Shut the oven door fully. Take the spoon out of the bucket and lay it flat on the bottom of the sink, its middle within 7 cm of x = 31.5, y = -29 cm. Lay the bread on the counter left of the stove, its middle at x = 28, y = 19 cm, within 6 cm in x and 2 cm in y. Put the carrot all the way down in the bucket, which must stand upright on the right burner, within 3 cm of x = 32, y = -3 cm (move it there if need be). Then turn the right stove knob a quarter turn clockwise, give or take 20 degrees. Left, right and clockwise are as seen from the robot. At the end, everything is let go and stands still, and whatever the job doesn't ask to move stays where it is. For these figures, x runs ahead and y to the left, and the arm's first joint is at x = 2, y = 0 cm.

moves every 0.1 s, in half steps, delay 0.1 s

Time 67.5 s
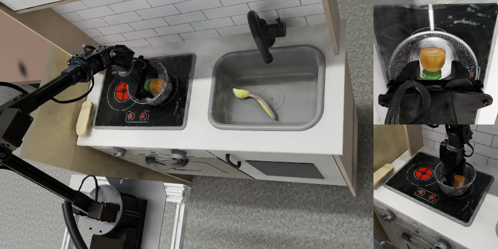C558 R392664343499600498485498401047

R499436480495474487509
R500462470492466484509
R499478461488466482505
R497484454485468483500
R497488454485466483500
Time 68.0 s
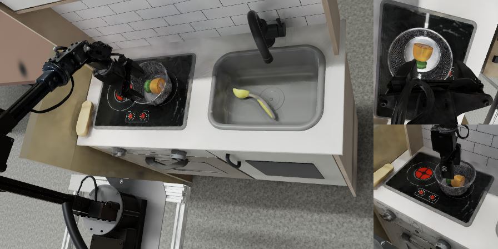C558 R392655336515599493513491401056

R498490452485466483500
R496492451485466485500
R498492452485468483500
R499494450485468483500
R497494449485466483500
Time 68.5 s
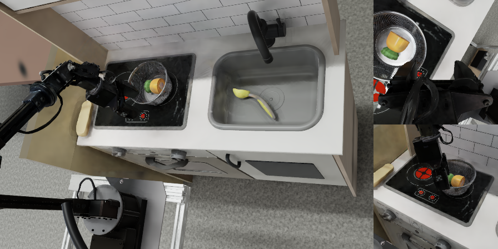C558 R392654324532594488540475412056

R499496450485468483500
R497496454485468483500
R499498456483468482500
R499500454482466482500
R499504456483468482500
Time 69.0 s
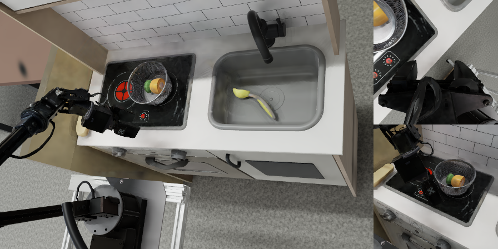C558 R391655313549586488559457432056

R500504459483468482500
R501508461482468482500
R500512463481468483500
R500518468481470483500
R502520473480472481500
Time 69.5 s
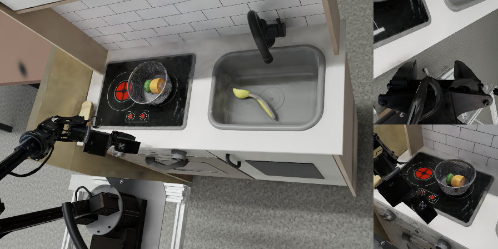C558 R391658304564577493569439460056

R501536483478472480500
R502550490476474479500
R504562495479482483500
R504568500487488484500
R506572500487490484500
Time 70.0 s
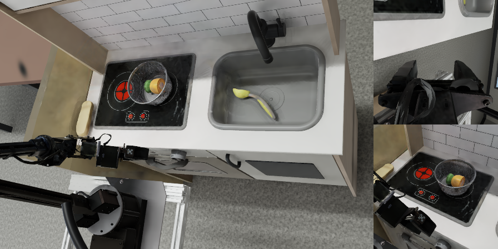C558 R392671301577564495563424485056

R502542501491494490500
R507542505497496490500
R508556516506496490500
R511560511503496488500
R508550508504496491500
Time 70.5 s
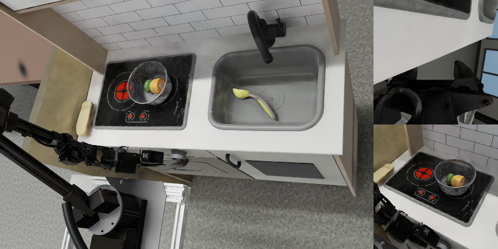C558 R395683302583555497555417492056

R504528506
R508520508502500494500
R511522511505498493500
R513522510503498493500
R511516509503500493500
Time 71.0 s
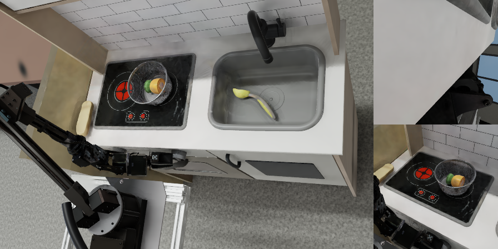C558 R396690303586552501552414495056

R510508508506502496500
R512504507506502496500
R514504508505502493500
R517504507506502492500
R517506507506502492500
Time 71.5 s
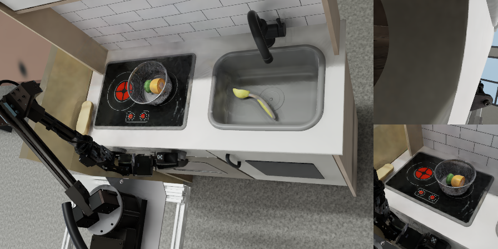C558 R399692303588548502548413495056

R513504505505502493500
R506502507505502498460
R503500508505502498460
R502500505505502498460
R501502507504502500464
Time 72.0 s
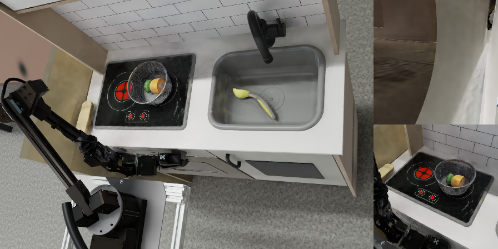C558 R400692303589545502545411495037

R501502509506502500464
R500500506504500500464
R500502506
R502502505
R500502506
R500502506
R500502504
R501502507
R500502506
R500502506
R500500506506502507490
R496502505507504516490
R498502506508502529490
R498502504508502538490
R498502504509504541490
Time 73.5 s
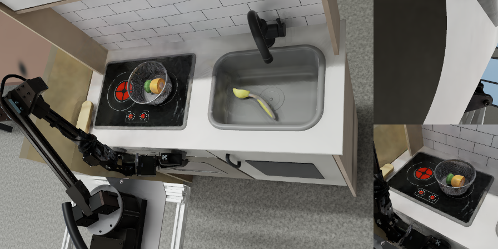C558 R400692303581559503559419493037

R498502504507504540490
R498502504506506539490
R498502504506506539490
R498502504505508541490
R497502501502508542490
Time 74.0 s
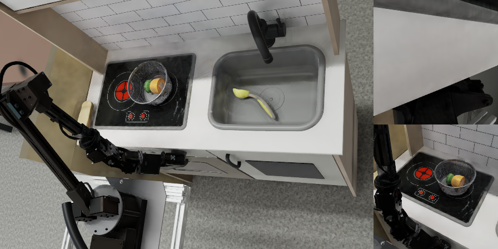C558 R399693303556583504583445490037

R497502503502508542490
R498502506501510539490
R498500506500508541490
R497502507502506542490
R500502506503508540490
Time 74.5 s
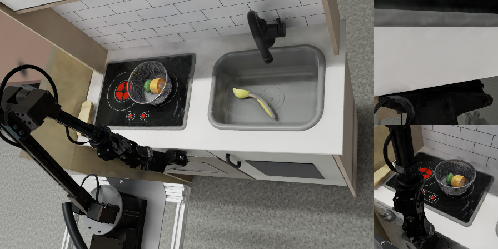C558 R399693303523597502596477487037

R498502506503506540490
R497502507506506539490
R497502507508506538490
R499502508513506536490
R498502510515506537490
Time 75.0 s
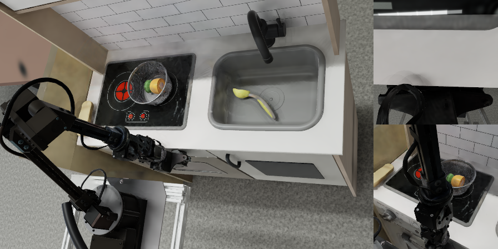C558 R398693303490599506598511486037

R496502509514506538490
R497500507514506538490
R497500507515506537490
R497500507513506536490
R497500507508504523490
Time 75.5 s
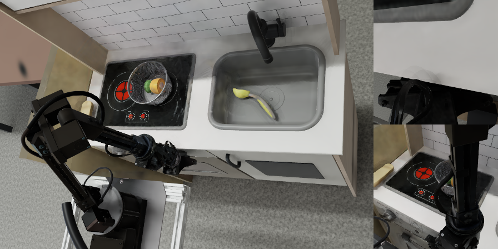C558 R397693303460590519590543487037

R499500508503502508490
R499500508
R499500508
R497500507
R499500508
R499500508
R499500508
R499500508501502503520
R499500508501502503520
R499500508501502503517
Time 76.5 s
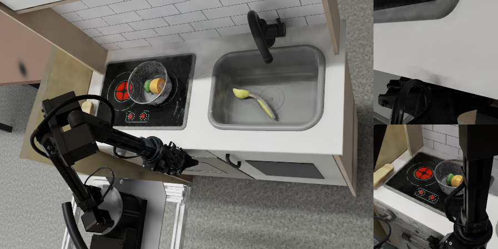C558 R396693304456588520588547487053

R504500506
hold
hold
hold
R504488495495498496500
R504478491490496492500
